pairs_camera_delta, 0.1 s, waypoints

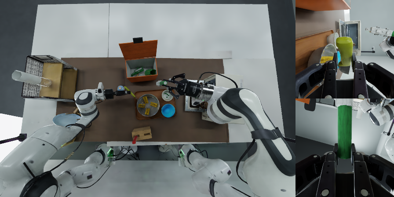R 89 -81 482, -96 -25 11, -24 97 11, 24. L -143 -45 703, 97 -10 21, 21 -4 -98, 30. Camera 874, 0 -9 -100

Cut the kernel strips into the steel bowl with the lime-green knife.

R: position x=-41 y=-97 z=+14 rotation rx=+1.2 ry=+3.8 rz=+0.7 grip=-24 | L: position x=-25 y=-17 z=-53 rotation rx=-0.1 ry=-4.0 rz=-2.6 grip=-29
